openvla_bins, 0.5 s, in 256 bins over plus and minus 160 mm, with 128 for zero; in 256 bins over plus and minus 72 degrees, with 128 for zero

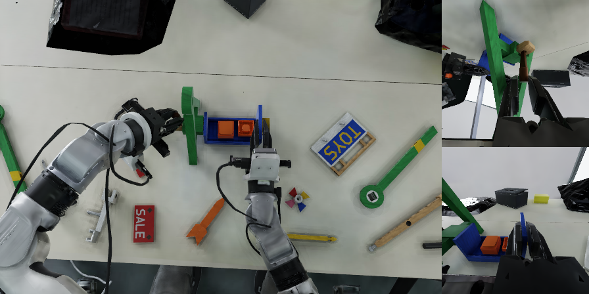R 75 -41 793, 2 -97 24, 100 2 -1, 7. L -85 -53 767, 56 -30 77, -68 -69 22, 14. Camera 834, 0 -24 -97

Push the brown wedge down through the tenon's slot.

128 128 128 128 128 128 0 128 130 134 128 128 128 0
